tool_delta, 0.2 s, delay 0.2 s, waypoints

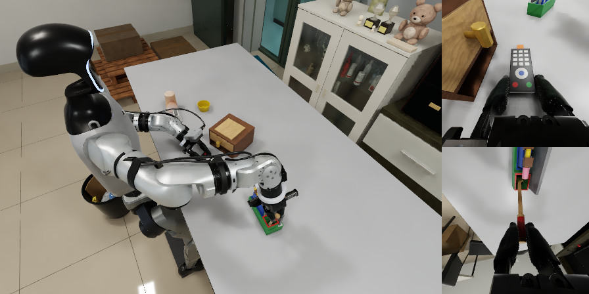R 136 556 270, 25 96 -14, 90 -18 39, 12. L -60 709 587, 72 51 -46, -54 1 -84, 38. Camera 719, 0 74 67, 100 0 0

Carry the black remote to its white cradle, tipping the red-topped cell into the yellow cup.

R500499500499500500524 L517501485500500500462
